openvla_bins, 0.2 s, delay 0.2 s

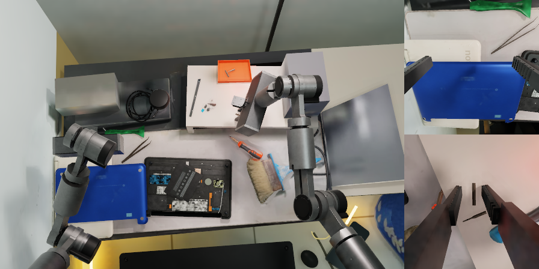R 110 -59 1283, -24 16 96, 33 -92 24, 23. L -287 49 1212, -5 15 99, 100 -5 6, 92. Camera 1310, 0 -26 -97

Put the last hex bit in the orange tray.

128 128 129 128 128 128 65 128 128 128 128 128 128 255
